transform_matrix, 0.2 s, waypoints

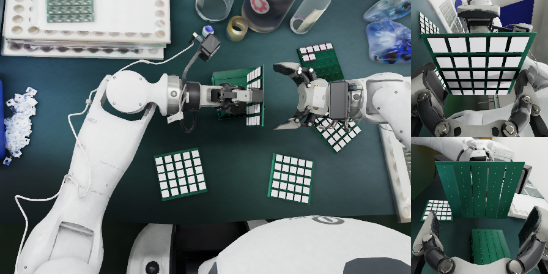R 372 -35 219, 1 100 0, 96 0 26, 120. L 369 1 217, -1 -100 0, -25 0 97, 105. Camera 139 193 859, 22 -14 -97, -3 -99 13
right matrix: -0.262 0.965 0.005 0.372 0.004 -0.004 1.000 -0.035 0.965 0.262 -0.003 0.219; gripper: 0.120
left matrix: 0.968 -0.250 -0.006 0.369 -0.007 -0.001 -1.000 0.001 0.250 0.968 -0.002 0.217; gripper: 0.105

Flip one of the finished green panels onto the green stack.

right matrix: -0.275 0.962 0.000 0.369 0.009 0.002 1.000 -0.007 0.961 0.275 -0.009 0.219
left matrix: 0.968 -0.250 -0.005 0.369 -0.005 0.001 -1.000 0.001 0.250 0.968 -0.001 0.217; gripper: 0.092
